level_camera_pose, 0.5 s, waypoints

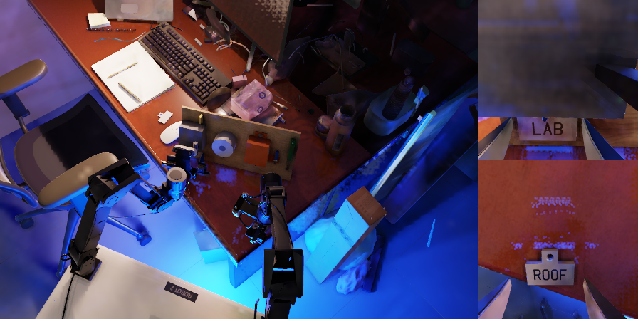R 69 1209 472, -13 99 5, 48 1 88, 73. L -162 1209 741, 26 20 94, 96 -1 -26, 68. Camera 1244, 0 86 51, 100 0 0
R517802368487599505548501588073 L459802435526520594596499474068

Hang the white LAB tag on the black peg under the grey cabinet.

R517804368487599505548501588074 L460802435526520594596499474068
